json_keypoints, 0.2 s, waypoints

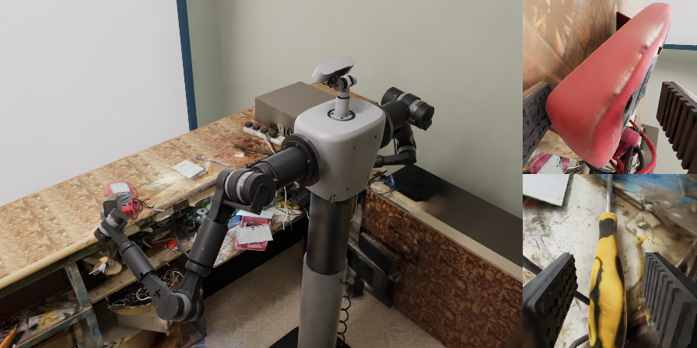R 428 -221 43, 50 43 -75, 66 -75 0, 38. L 506 607 376, 78 -51 -37, 31 -19 93, 62. Camera -866 1068 1458, 63 -53 -56, -64 -77 0
{"right": {"points": [368.4, -273.1, 133.4, 409.0, -199.0, 43.3, 447.4, -243.0, 43.4]}, "left": {"points": [412.4, 667.9, 420.3, 518.3, 598.6, 414.0, 492.7, 614.4, 338.1]}}

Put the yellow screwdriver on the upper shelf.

{"right": {"points": [371.3, -269.5, 123.1, 411.7, -195.1, 33.2, 450.4, -239.3, 33.2]}, "left": {"points": [412.4, 668.1, 420.1, 518.4, 598.7, 414.1, 492.6, 614.6, 337.7]}}
